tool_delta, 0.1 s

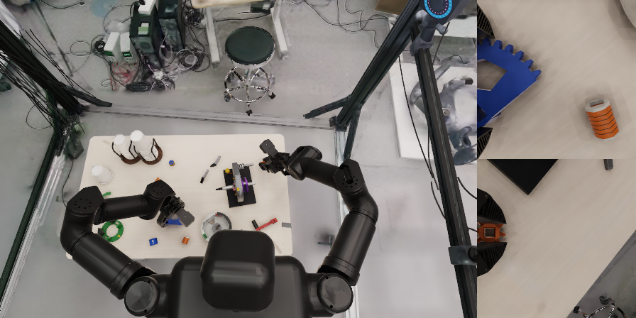R 113 1278 499, -38 86 34, 68 1 74, 20. L -315 1307 240, -15 97 -17, -64 -23 -74, 89. Camera 1288, -1 93 38, 100 1 0

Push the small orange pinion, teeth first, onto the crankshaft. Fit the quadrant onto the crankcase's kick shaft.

R502499493500501502480 L499503494500500500459
